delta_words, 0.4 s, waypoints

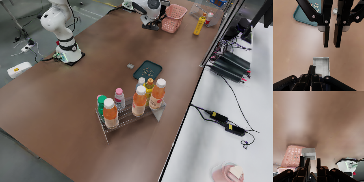R 170 630 1139, 15 71 69, -98 0 21, 16. L 217 662 1191, -14 91 -40, -97 -5 22, 1. Camera 884, 5 81 59, 100 -6 0

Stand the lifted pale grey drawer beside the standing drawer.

R right 3 down 16 away 20 tipnear 1 open 1 L right 1 down 1 away 1 tipaway 0 close 1
